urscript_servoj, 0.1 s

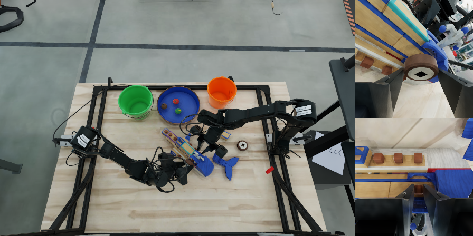R joints -11 97 51 -17 -37 132, -29 -83 84, -51 49 -71, -70 -72 0, 13. L joints -24 117 54 34 -44 -70, -87 -24 81, 37 -86 -36, -50 -51 70, 51. Camera -297 9 1021, 43 1 -90, -1 -100 -2
servoj([-0.1873, 1.6866, 0.8857, -0.2892, -0.6404, 2.3023]) # right
rq_move(212) # right
servoj([-0.4103, 2.0425, 0.9495, 0.5862, -0.7644, -1.2181]) # left
rq_move(92) # left

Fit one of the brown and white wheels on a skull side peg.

rq_move(255) # right
servoj([-0.4032, 2.0441, 0.9550, 0.5852, -0.7582, -1.2126]) # left
rq_move(142) # left
